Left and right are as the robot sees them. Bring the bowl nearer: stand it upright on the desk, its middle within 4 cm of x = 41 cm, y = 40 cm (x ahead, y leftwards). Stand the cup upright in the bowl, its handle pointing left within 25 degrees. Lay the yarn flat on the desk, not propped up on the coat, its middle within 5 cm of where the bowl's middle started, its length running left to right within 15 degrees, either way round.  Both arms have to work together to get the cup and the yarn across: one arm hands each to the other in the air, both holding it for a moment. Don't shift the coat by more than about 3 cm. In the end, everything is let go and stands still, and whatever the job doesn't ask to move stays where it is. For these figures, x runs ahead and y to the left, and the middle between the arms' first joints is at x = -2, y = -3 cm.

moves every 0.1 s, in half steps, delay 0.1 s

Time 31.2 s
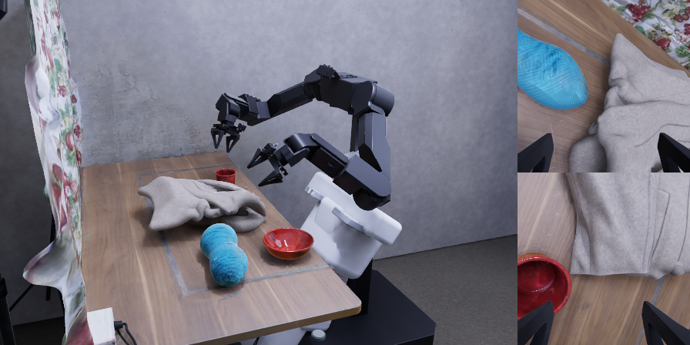C520 R463657729489591461429465438055e496622811 L498642622418557492458451576073e598649609

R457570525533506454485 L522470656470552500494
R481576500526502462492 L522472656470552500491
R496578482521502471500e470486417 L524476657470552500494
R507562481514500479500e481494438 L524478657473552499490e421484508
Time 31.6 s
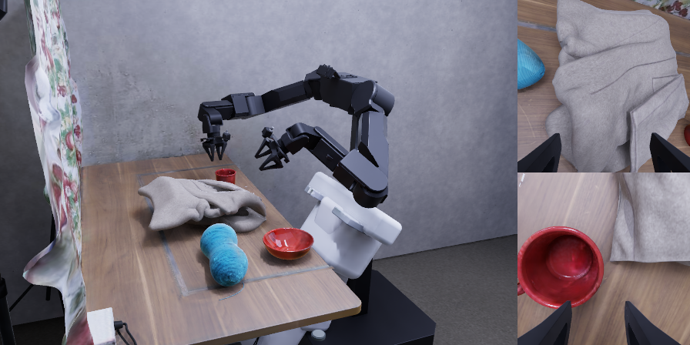C520 R458670734513596476423495437039e490615803 L501640646420560505481466592062e593644606

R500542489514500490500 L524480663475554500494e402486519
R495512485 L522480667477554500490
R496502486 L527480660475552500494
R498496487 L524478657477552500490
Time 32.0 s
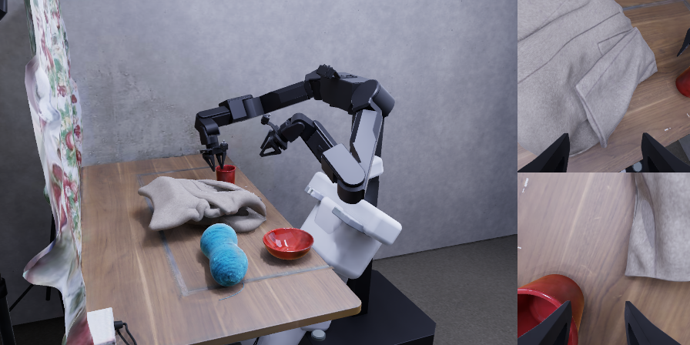C520 R459679733521596481421505438039e488615796 L504638674427566519511484598050e574640610

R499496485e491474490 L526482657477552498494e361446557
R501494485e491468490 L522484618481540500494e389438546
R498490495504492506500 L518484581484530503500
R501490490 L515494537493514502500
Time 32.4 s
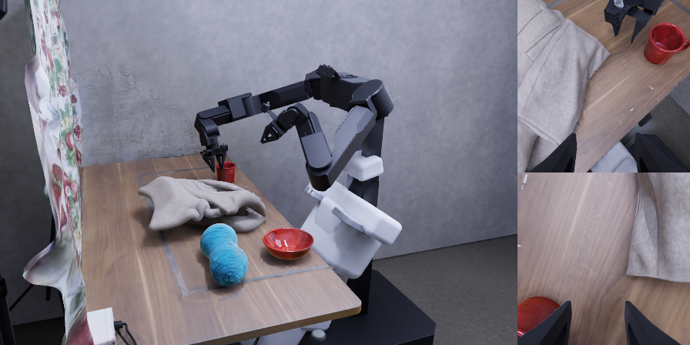C520 R459679733521596483422506438039e487613795 L507635700436571529539497592041e552632619

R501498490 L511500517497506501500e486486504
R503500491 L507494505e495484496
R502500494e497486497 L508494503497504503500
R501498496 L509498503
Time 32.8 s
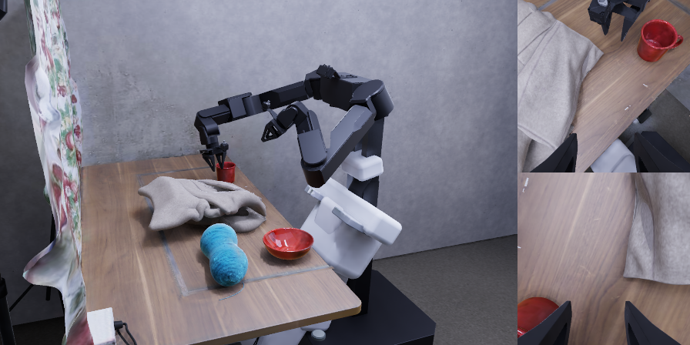C520 R460678732522596482423505437039e487612795 L508635703437571530541498591040e548629621

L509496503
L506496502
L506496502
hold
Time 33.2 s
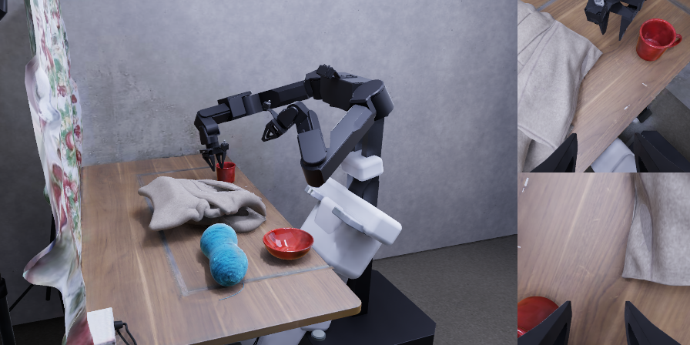C520 R459678732521596483423505436039e487611794 L508635703437571530542499591040e548629621

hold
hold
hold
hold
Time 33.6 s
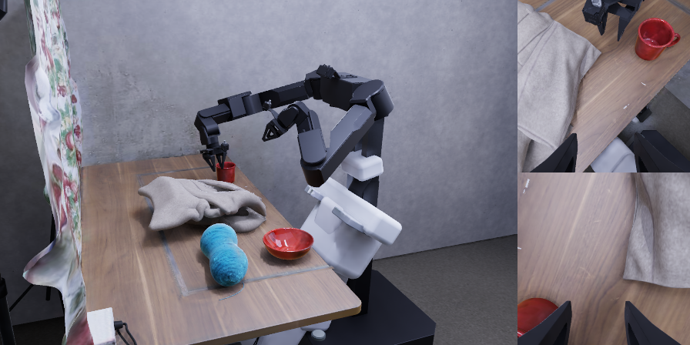C520 R460678732521596483423505436039e487611794 L509635704437571531543499590040e548629621

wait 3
R497500514
R496500528
R493502557
R489502587e517494565
R491508605499508497500e519478574
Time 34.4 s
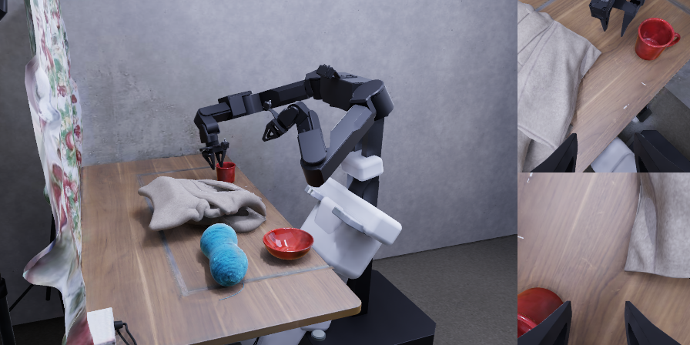C520 R458677736520596482424504435039e488610797 L509635704437571531543499590040e548629621

R490506607
R491496575
R496492541
R495494520e502476513
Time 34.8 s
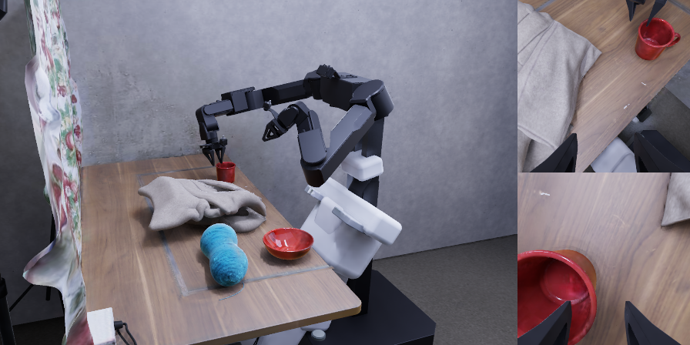C520 R457679753521596483423505437039e491607808 L509635703437571531543499590040e548629621

R498496512e499478508
R498498516
R502502511
R500502511
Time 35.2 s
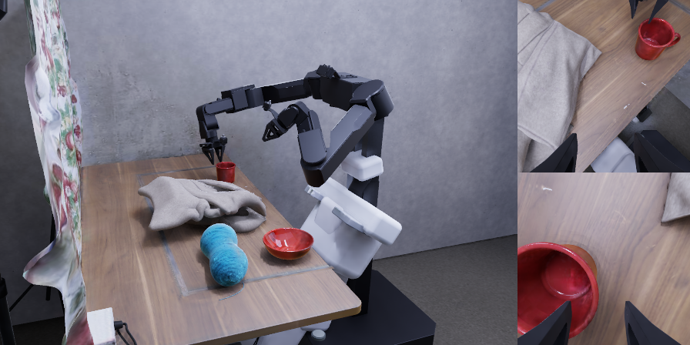C520 R457678754520596483423505436039e491605809 L509635703437571531543499590040e548629621

R500502511
R501502509
R500502506
hold
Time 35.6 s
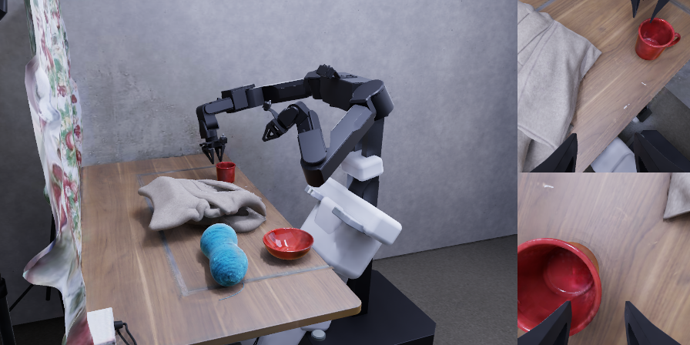C520 R457678755520596482423505436039e491605810 L509635703437571531543499590040e548629621

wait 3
R502506501
R501512503
R504512501
R506518502e494478494
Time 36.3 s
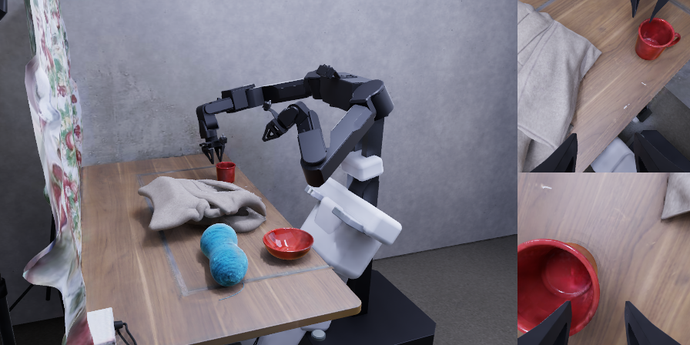C520 R456678755520596482423504437039e491604810 L509635703437571531543499590040e548629621

R509520499e493472489
R504508508
R499500497
R501504492
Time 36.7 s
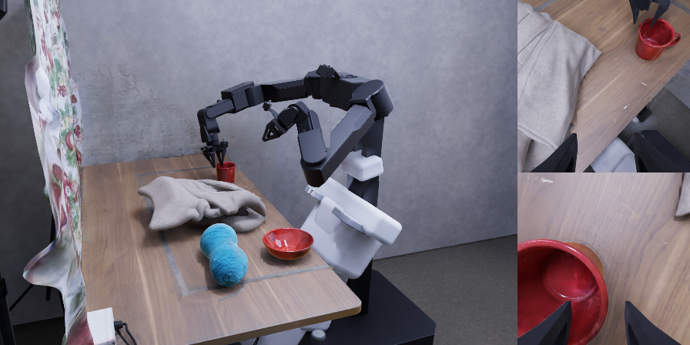C520 R457682756521596484423506437039e490602808 L509635703437571531543499590040e548629621

R502504494e493478489
R505508493e492476487
R499506502
R499502491
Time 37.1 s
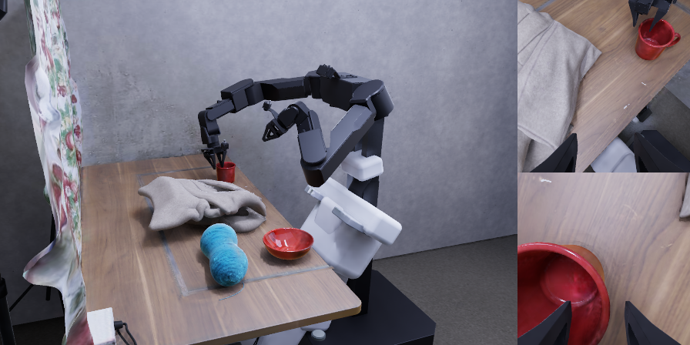C520 R458684756521596483423506437039e489600807 L509635703437571531543499590040e548629621

R501506490
R503512491
R503510491e493486485
R507514492e491486482
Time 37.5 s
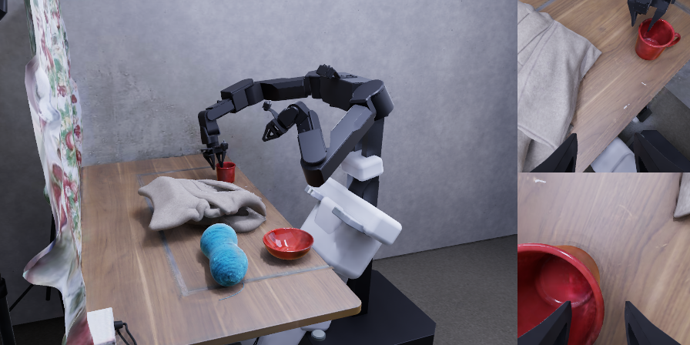C520 R457685755520596482422504438039e489599807 L509635703437571531543499590040e548629621

R503510497
R500502483
R500498483
R500498483
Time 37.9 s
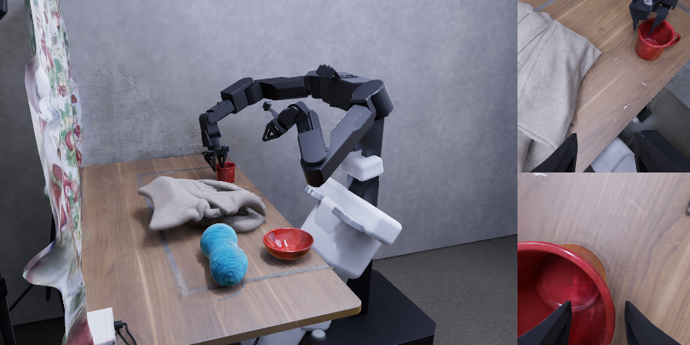C520 R458688757520596483422506438039e489598806 L509635703437571531543499590040e548629621

R500498483498496499461
R500498483498496499461
R498498487501498503476
R500498489499498502494
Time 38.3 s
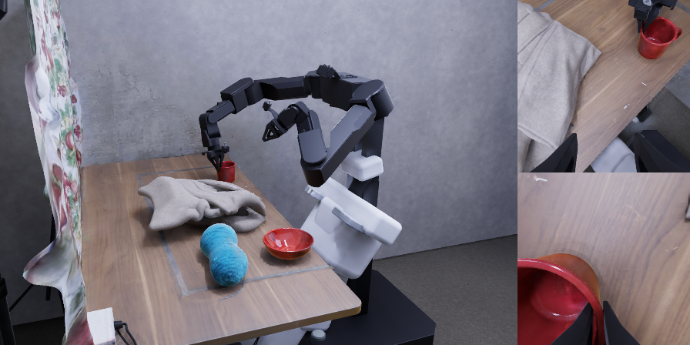C520 R459688756521596483422506437007e489598805 L509635703437571531543499590040e548629621

R500498494498500499494
R499498496498500499494
R499498496
R499500496
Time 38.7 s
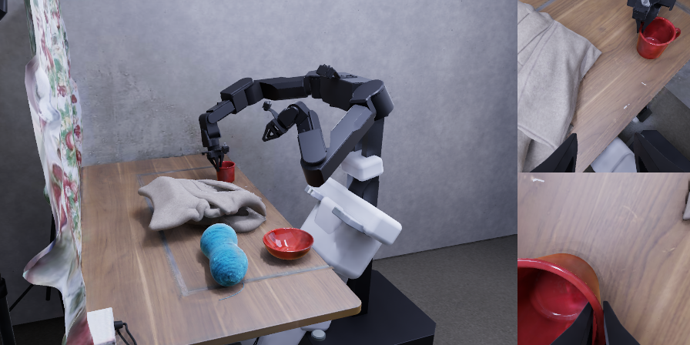C520 R458688755520596483422505437007e488598805 L509635703437571531543499590040e548629621

hold
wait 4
R502478501500506500494
R504456501500514500494
R500412500497530501494
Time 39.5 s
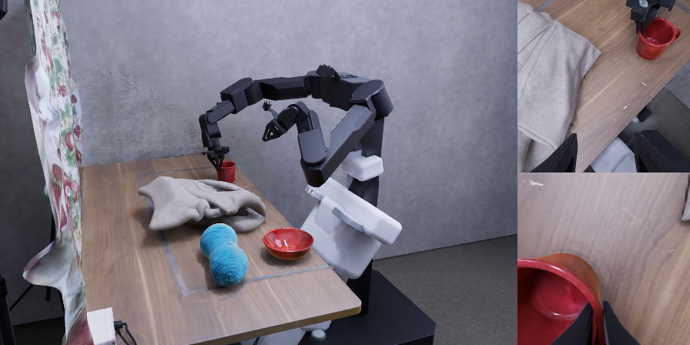C520 R460687753521596483421506439007e489597806 L509635703437571531543499590040e548629621

R497380508499542504494
R499398508502548507494
R520432492503550503494
R543464473503548497494
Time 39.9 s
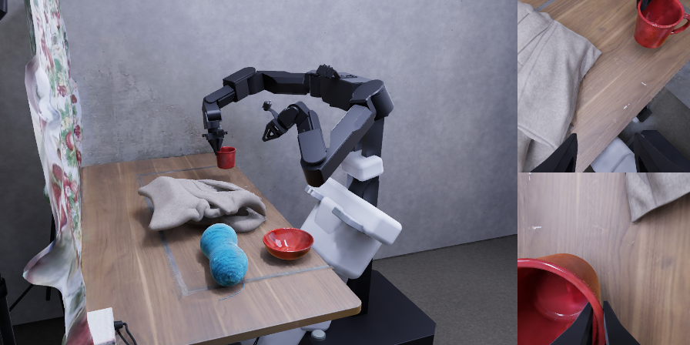C520 R458666749511596475405503469007e492587813 L509635703437571531543499590040e548629621

R551472463501548496494
R548466460499550497494
R549462458498550499494
R549464456498548499494
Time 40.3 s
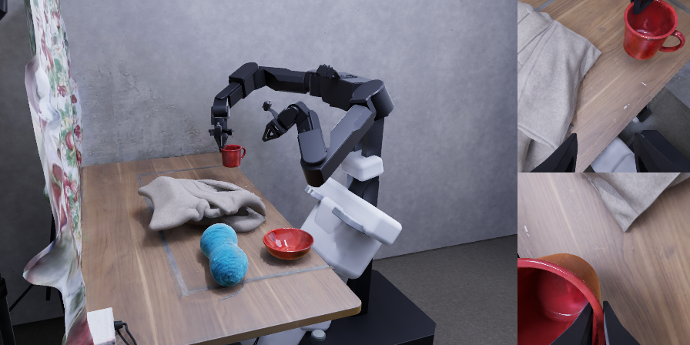C520 R464661741501597475401504511007e494582816 L509635703437571531543499590040e548629621

R549460451496548499494e501506504
R547456444496548501494e493508489
R551462437494548498494
R560474436497542497494
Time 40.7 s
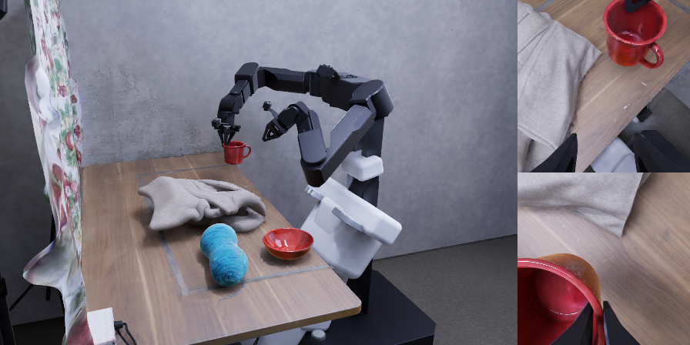C520 R468653734489596476415503553007e494582816 L509635703437571531543499590040e548629621

R557470435496542499494
R544476452496532499494
R535484461499516497494
R520494484499508497494
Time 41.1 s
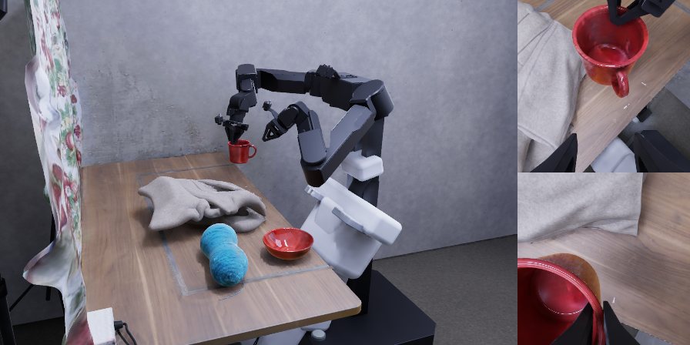C520 R475648724482596480435504576007e489582805 L509635703437571531543499590040e548629621

R512498491e499514497
R508502501
R504504501
R503500503
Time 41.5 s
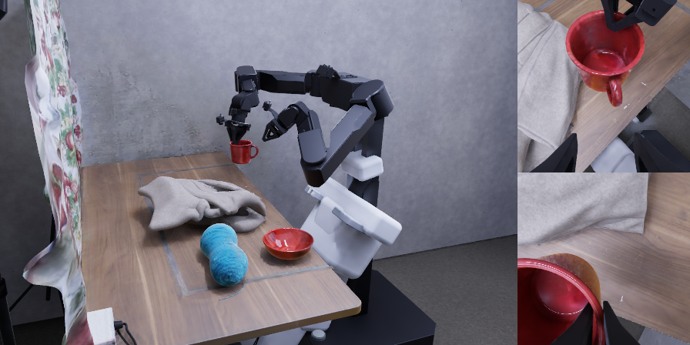C520 R477648722483596480436505577007e488583803 L509635703437571531543499590040e548629621

R501498503
hold
hold
hold
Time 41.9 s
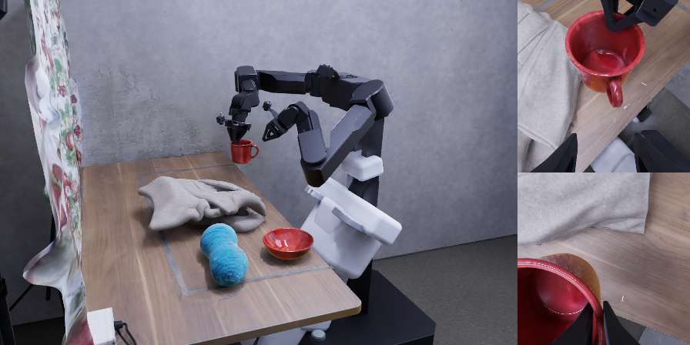C520 R477648722483596479436505577007e488584803 L509635703437571531543499590040e548629621

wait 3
R504500506500512500494 L494506504
R508500507500524500494 L487510508
R516502502501526498494 L476526515497496497500e475478512
R520502498499524496494 L465540522494494494500e462470523
R518500490499510497494 L462540525491500497500
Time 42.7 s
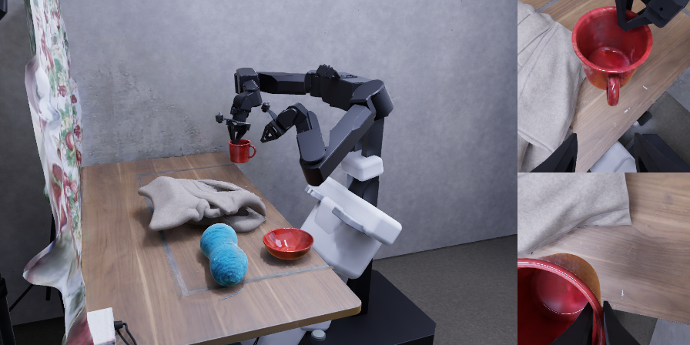C520 R477648725479596484452504588007e488585803 L506638705436571529541500591040e547628622

R512500489 L463540521
R506500494 L470546513498498493500e489500513
R506500494 L474550514499496491500e487498514
R506502494 L479532512
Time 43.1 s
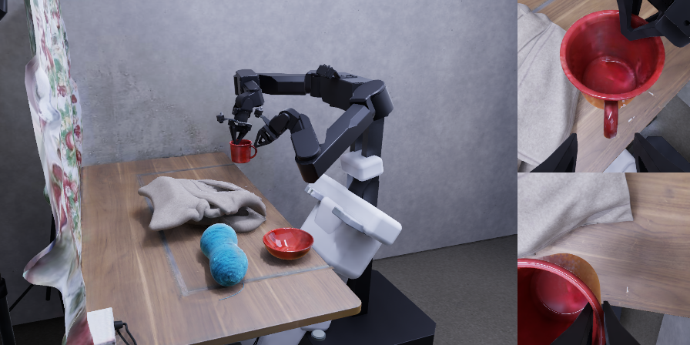C520 R478648725479596484455505589007e487587801 L500646708437573527541501591040e543626625

R505500493 L480516510
R505502493 L489510507
R503500497 L495510507501500498495
L499508508
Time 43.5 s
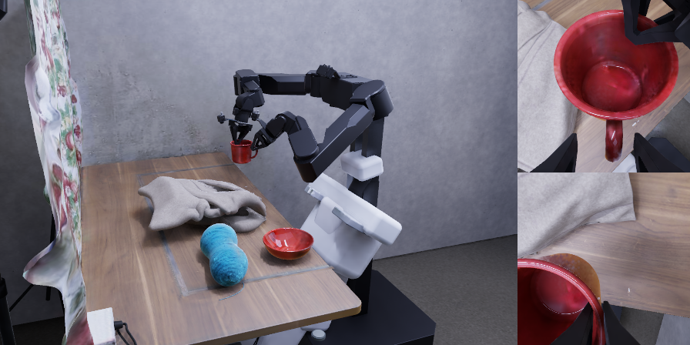C520 R479648724479596484454505589007e487587801 L497646708436572526540502592039e542626626

L500508506e495496502
L500508506e495494502
L499506504
L495500502500500500464
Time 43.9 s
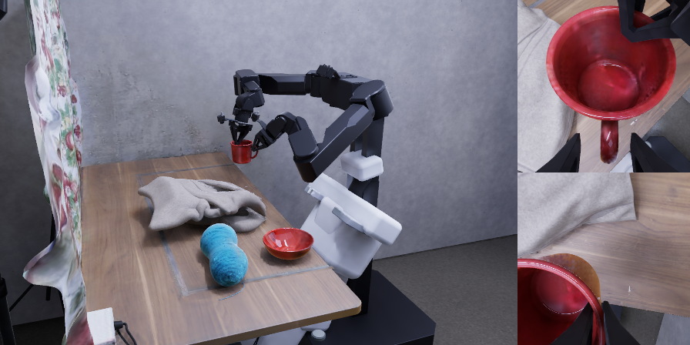C520 R479648724479597484454505589007e487587801 L498648709437573527541502591036e542625626

L497498501500500500464
L499498502500500500478
L498498499500500500492
L498498499500500500492
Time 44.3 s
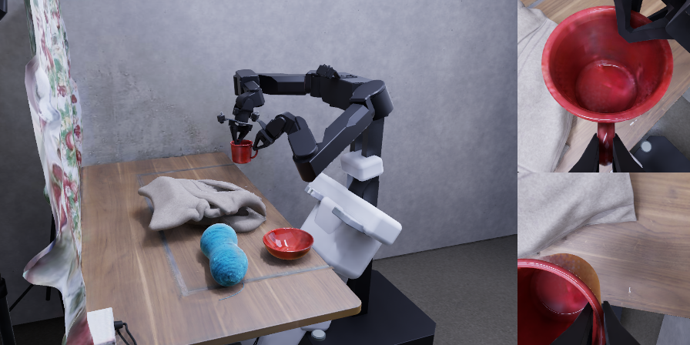C520 R479648724479596484454505589007e487587800 L498648710437573527541502591008e541625626

L498500499500500500492
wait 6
R500500500500500500524
R500500500500500500524
R499500502500500500519
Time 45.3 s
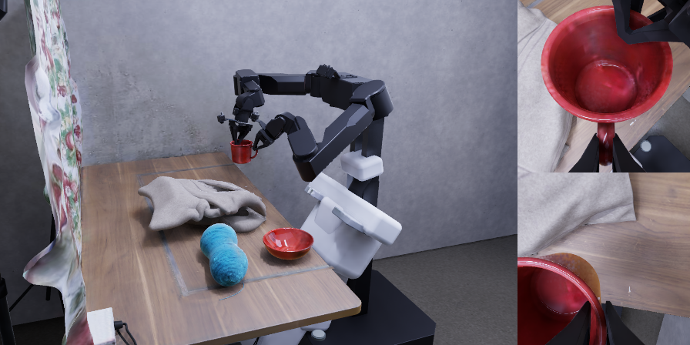C520 R479648724479596484454505589019e487587800 L497648709437573527541502591008e541625626

hold
hold
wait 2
R498486499
R498468499
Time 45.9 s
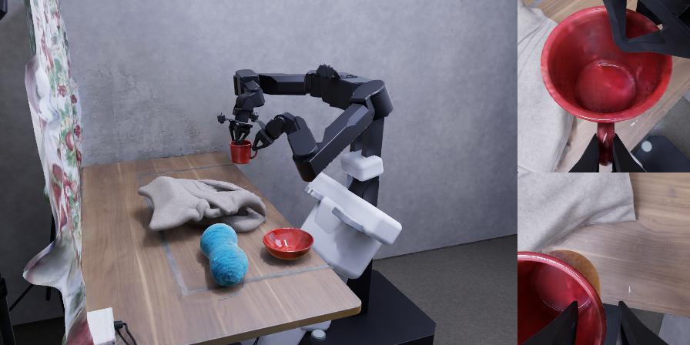C520 R479648724479597484454505589029e487586801 L497648709437573526541502591008e541625626

R488440509498500506500
R481420517496500511500
R461440552491502525508 L507500481e514488477
R443470584488502534508 L513502462502504501492e535488455
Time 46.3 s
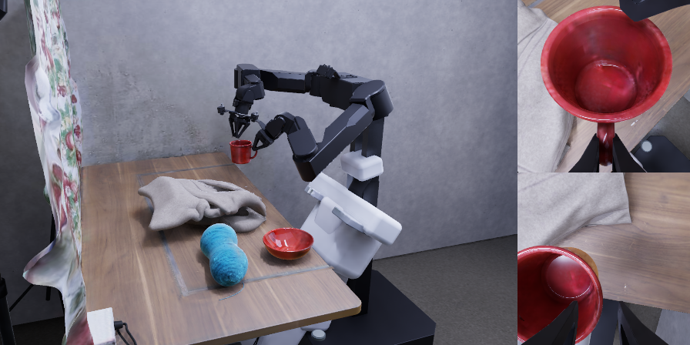C520 R478638725475595482452504588031e489580804 L497648709437573527541502591008e543625624

R453496585493506527508 L526500418499510502492
R473506565498506516500 L537502388500512500492
R491506520499498508500 L541502370502510501492
R499506508 L546508374503510499492e664480401
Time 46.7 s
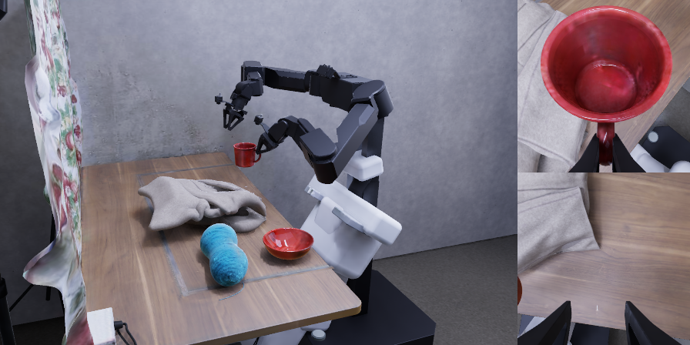C520 R469634738459589478454501589040e496579818 L502648694440573533550502587008e558620610

R497506509 L545506378502510501492e664470419
R497504508 L543506377502510501492
R497504508 L538510367499508497492
R497504508 L532512359499506497492
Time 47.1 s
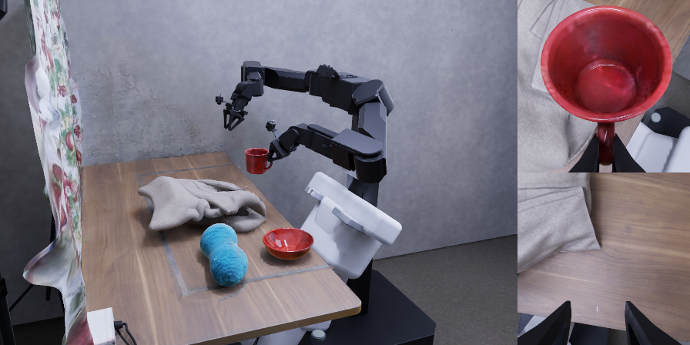C520 R470634738459589478453501588040e496579819 L512648673445571543562501578008e589612594

R497504508 L532514361499506497492
R499504504 L532516361499504497492
L532516361499504497492
L532516359499504496492
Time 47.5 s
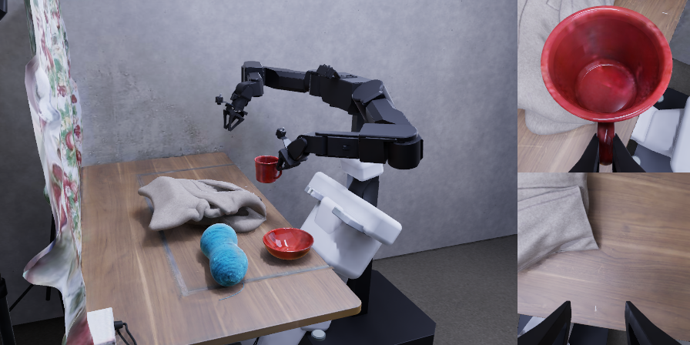C520 R469635739459588478454501589040e496579819 L521649647450571550572501569008e611599590

L528520359499504496492
L523522362498504499492
L518528364498504499492
L516530368499502497492
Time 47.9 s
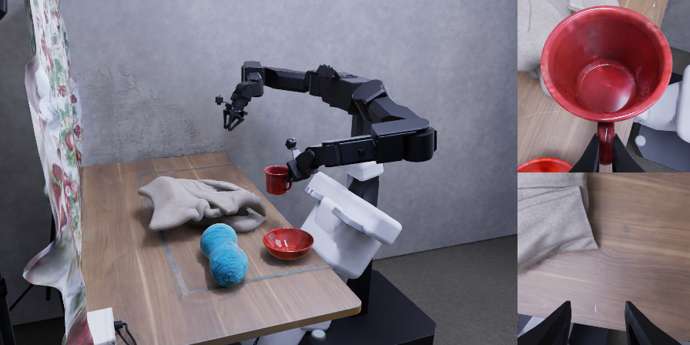C520 R469635739459588478454501589040e496579819 L527652628456570556579500561008e618595590

L509536372499500497492
L504538381500502500492e473538499
L495546392502504501492e460554501
L493552398504502499492
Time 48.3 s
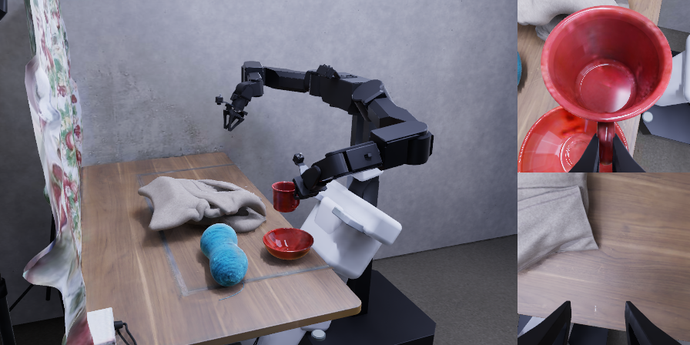C520 R469635739459588478454501589040e496579819 L532659605461572557584502555008e615598590

L494548403506500500492
L491540412509500503492
L493528442509502503492e437478499
L498522457
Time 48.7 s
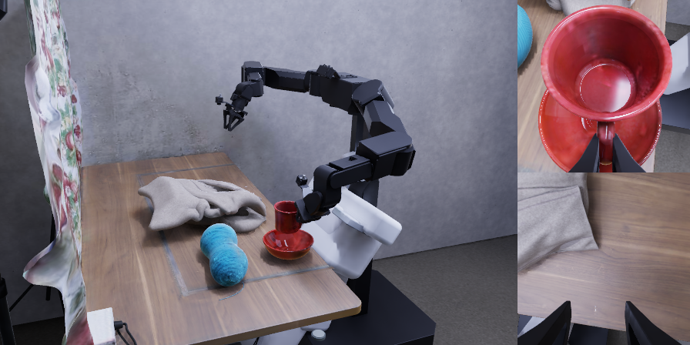C520 R469635739459588478454501589040e496579819 L532668586463570561586502551008e605606590

L506516477
L504514489
hold
L497502503
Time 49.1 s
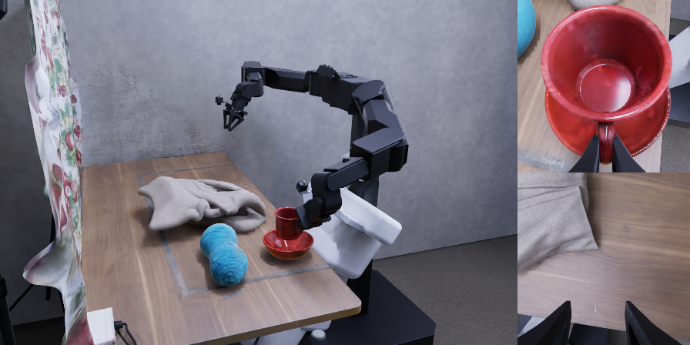C520 R469635739459588478454501589040e496579819 L532670582464571560586501551008e599603590

L497502503
L497502503
L497502503
hold
hold
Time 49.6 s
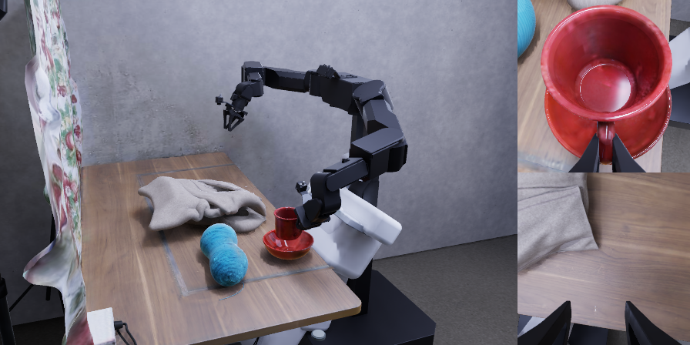C520 R469635739459588478454501589040e496579819 L532671582464571561586501551008e599603590

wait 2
L502510501
L502522501
L504542501
L509560505
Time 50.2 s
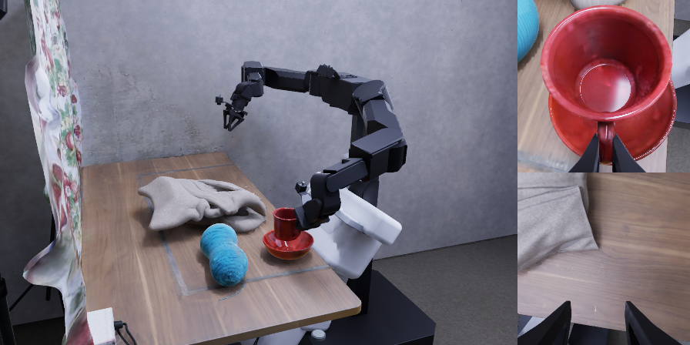C520 R469635739459588478454501589040e496579819 L531672582462570560586503551008e598604590

L511558506502500494492
L509546503
L509538499
L511538498
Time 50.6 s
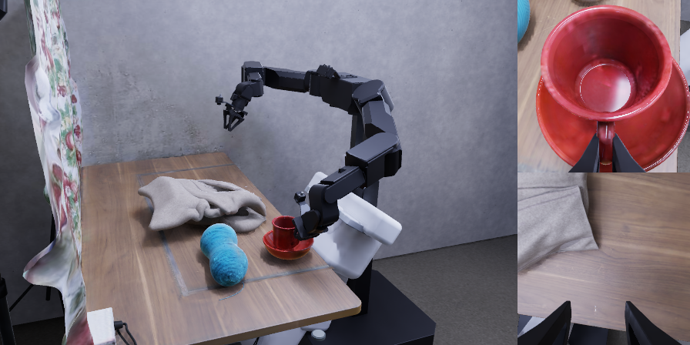C520 R469635739459588478454501589040e496579819 L530680583462569561586502551008e595607591

L513534498e487504502
L511526500e489500502
L509514499
L501502496
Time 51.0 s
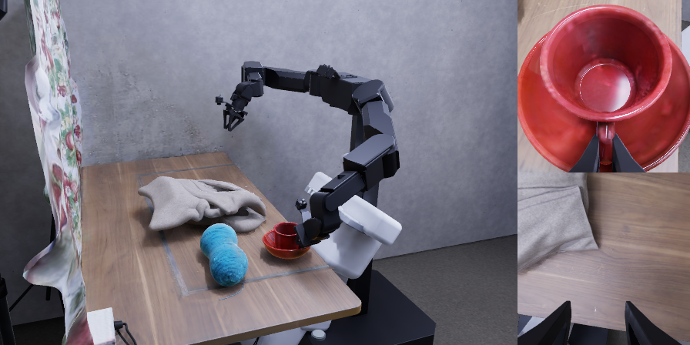C520 R469635739459588478454501589040e496579819 L532685583463569562586500551008e593609592

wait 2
L500502500498502499524
L501502498498502499524
L500502500498502499520
hold
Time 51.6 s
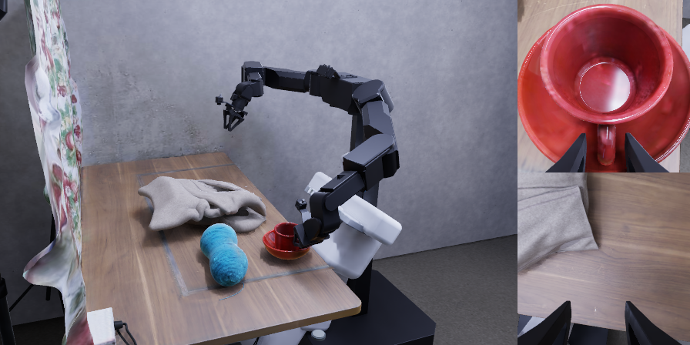C520 R469635739459588478454501589040e496579819 L532685583464570561586500550030e593608592

hold
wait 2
L502484494
L504468489
L506428483
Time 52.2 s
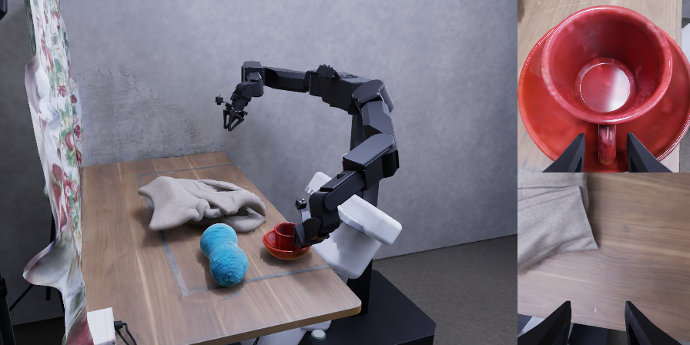C520 R469635739459588478454501589040e496579819 L531684582464570562587500550030e594607592

L512398477
L512400479
L508424490
L507468505
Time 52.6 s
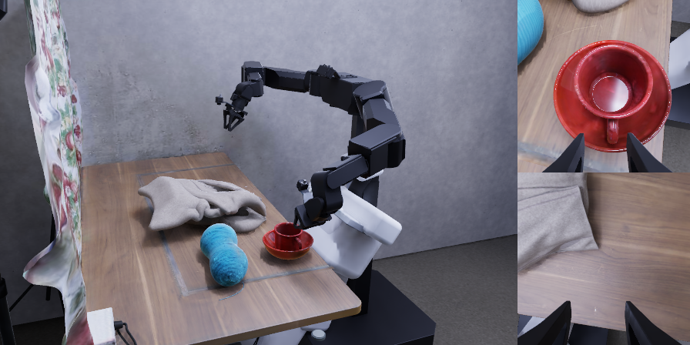C520 R469635739459588478454501589040e496579819 L532667579463570561586501551030e597599590

L503490503
L506500502
L507500498
L506500500
L507502498
L505500498
L507500498
L505500498
